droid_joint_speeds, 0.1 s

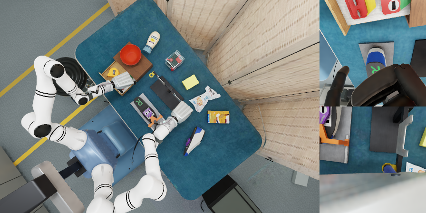R joints 91 -70 9 -90 25 49 -63, 531 -118 208, -6 21 -98, 99 14 -3, 36, tips -31 76 136, -35 127 135, -30 80 72, -46 83 66, -64 89 60. L joints -70 -64 6 -125 16 69 33, 381 194 152, -12 -48 -87, 99 -11 -7, 82, tips 36 54 139, 38 149 136, 32 81 71, 49 85 65, 65 90 57. Camera 438 -59 1235, 2 3 -100, 78 -63 -1

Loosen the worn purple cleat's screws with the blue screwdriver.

[0.10, -0.18, -0.10, 0.40, 0.16, -0.14, -0.19, 0.54, 0.000, 0.000, 0.000, 0.000, 0.000, 0.000, 0.000, 0.000, 0.000, 0.000, 0.000, 0.000, 0.000, 0.000, 0.000, 0.00, 0.00, 0.00, 0.00, 0.00, 0.00, 0.00, 0.09, 0.000, 0.000, 0.000, 0.000, 0.000, 0.000, 0.000, 0.000, 0.000, 0.000, 0.000, 0.000, 0.000, 0.000, 0.000]
